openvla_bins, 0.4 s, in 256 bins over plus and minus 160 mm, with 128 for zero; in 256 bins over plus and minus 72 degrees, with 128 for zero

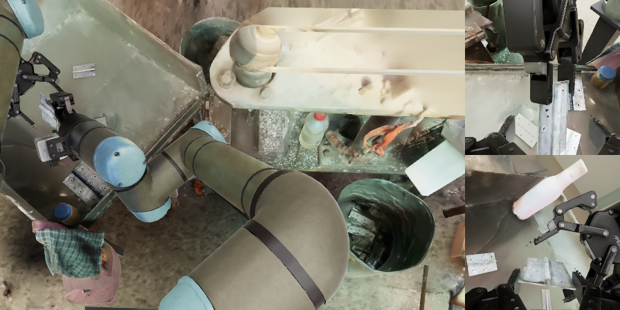R -381 -83 886, -66 -33 68, -3 -89 -46, 64. L -409 -102 911, 40 61 69, -63 73 -27, 87. Camera 990, -1 -36 -93

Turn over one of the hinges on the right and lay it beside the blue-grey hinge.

128 128 127 83 106 174 130 128 128 128 128 128 128 253
